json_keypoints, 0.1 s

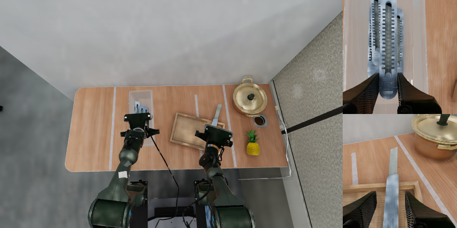R 275 -211 70, 76 -26 -59, -32 -95 1, 37. L 272 134 75, 37 3 -93, 7 -100 0, 24. Camera 62 -3 931, 32 0 -95, -1 -100 0
{"right": {"points": [184.0, -179.2, 141.1, 284.4, -183.9, 69.5, 265.8, -238.1, 69.9]}, "left": {"points": [228.3, 130.4, 186.7, 273.7, 111.9, 75.0, 270.8, 155.5, 75.1]}}

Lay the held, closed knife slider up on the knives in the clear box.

{"right": {"points": [194.9, -181.6, 107.7, 296.3, -185.7, 37.8, 278.3, -239.4, 37.7]}, "left": {"points": [227.9, 130.5, 154.5, 272.9, 123.7, 43.0, 271.6, 143.6, 43.0]}}
